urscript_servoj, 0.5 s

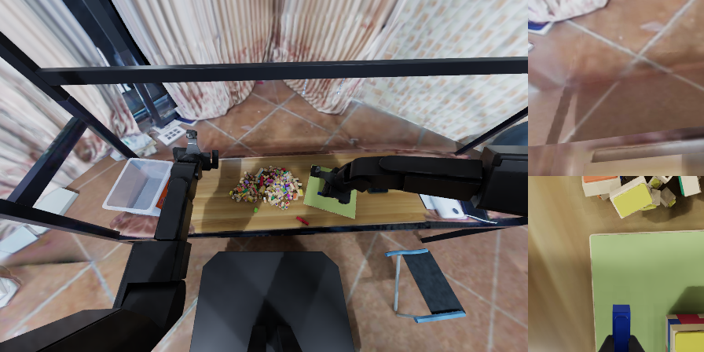R joints -54 48 98 -97 -54 10 44, 455 -184 86, 8 26 -96, 94 -35 -2, 6. L joints 7 -8 0 86 0 -1 -34, 616 265 118, 86 8 -51, 1 -99 -14, 99. Torso joints 160. Base. Camera 220 24 622, 50 0 -87, 0 -100 -1
servoj([-0.9430, 0.8412, 1.7048, -1.6946, -0.9485, 0.1700, 0.7758]) # right
rq_move(239) # right
servoj([0.1148, -0.1346, 0.0044, 1.5002, -0.0044, -0.0104, -0.5879]) # left
rq_move(2) # left
set_torso([0.160])
set_base([0.000, 0.000, 0.0000])

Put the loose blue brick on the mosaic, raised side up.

servoj([-0.9848, 0.9343, 1.7308, -1.5669, -0.8905, 0.3839, 0.6369]) # right
rq_move(255) # right
set_base([0.000, 0.000, -0.0002])
